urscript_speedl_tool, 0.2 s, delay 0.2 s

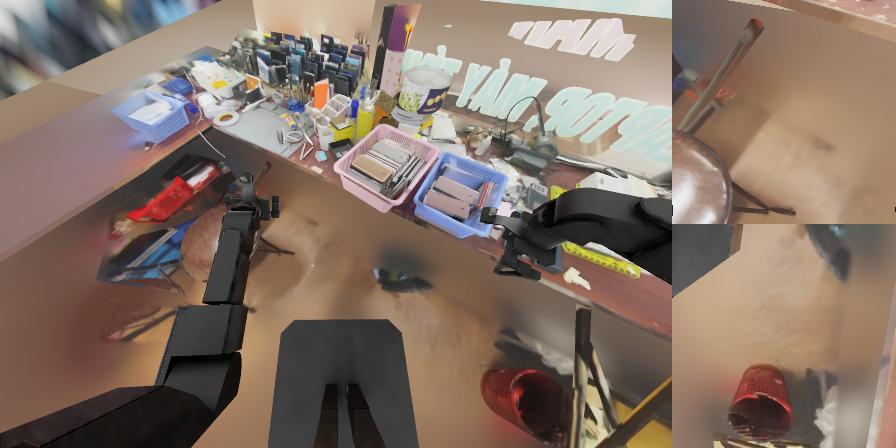R 391 435 172, 0 100 0, 54 0 84, 99. L -248 508 386, -9 54 84, 99 11 4, 99. Base. Camera 639, 0 87 50, 100 0 0

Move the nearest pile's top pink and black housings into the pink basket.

speedl(in_tool([0.000, 0.000, 0.000, 0.00, 0.00, 0.00]), a=5) # right
rq_move(2) # right
speedl(in_tool([0.000, 0.000, 0.000, 0.00, 0.00, 0.00]), a=5) # left
rq_move(2) # left
set_base([0.049, -0.012, 0.05])
